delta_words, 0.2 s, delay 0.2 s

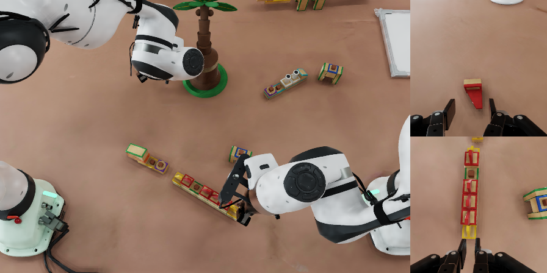R 83 916 206, -23 96 13, 47 -1 88, 17. L -215 992 685, -49 73 47, 72 4 69, 50. Camera 1048, -2 92 40, 100 2 0

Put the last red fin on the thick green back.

R right 0 close 1 L left 3 down 3 away 4 tipaway 3 ccw 3 close 1
